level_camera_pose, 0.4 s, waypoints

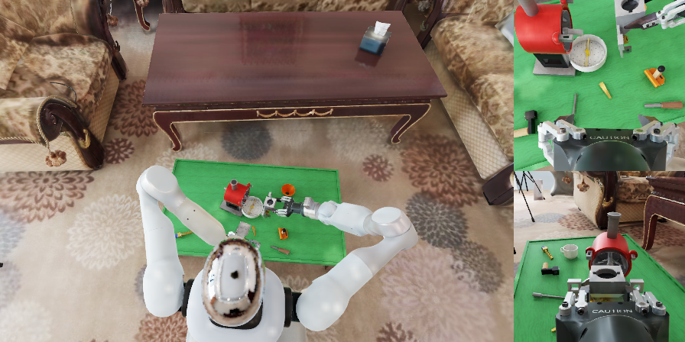R 95 1264 556, -83 46 32, 34 -5 94, 48. L -17 1274 390, 14 90 41, 93 1 -36, 101. Camera 1651, 2 86 51, 100 -2 0
R524816389417546532534495594048 L496818348514590541593501464101

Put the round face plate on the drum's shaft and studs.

R511821397411527538539499592005
